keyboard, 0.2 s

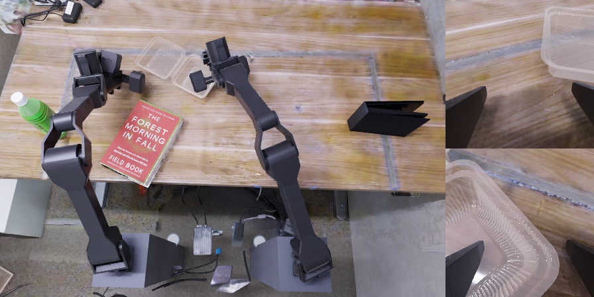R -19 864 591, -19 78 60, 93 -5 35, 85. L -312 843 587, 24 59 77, 96 0 -29, 86. Camera 882, 0 94 35, 100 0 0

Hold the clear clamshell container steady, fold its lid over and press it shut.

R> f1 s1 L> d1 f2 w5
